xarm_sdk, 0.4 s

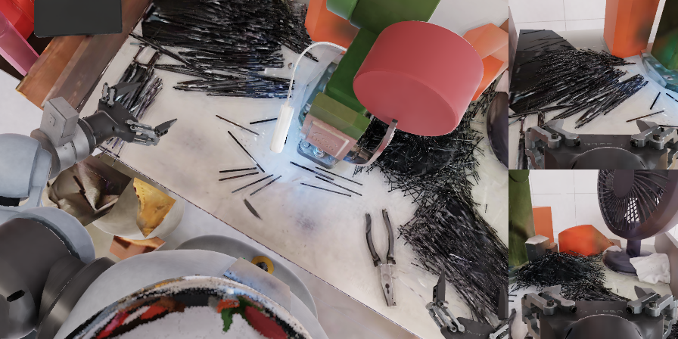R 299 -328 114, 93 26 -26, 27 -96 -2, 103. L 296 330 106, 78 -21 -59, -25 -97 2, 103. Camera 118 12 920, 19 11 -98, 51 -86 0
right.set_servo_cartesian([299.1, -328.0, 113.5, -175.9, -74.7, 11.4])
right.set_gripper_position(850)
left.set_servo_cartesian([295.9, 329.8, 106.2, 177.9, -53.9, -12.6])
left.set_gripper_position(850)

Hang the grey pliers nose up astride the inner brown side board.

right.set_servo_cartesian([301.8, -317.6, 108.9, -180.6, -68.0, 17.3])
right.set_gripper_position(808)
left.set_servo_cartesian([288.1, 311.5, 107.5, 177.9, -54.3, -20.2])
left.set_gripper_position(765)
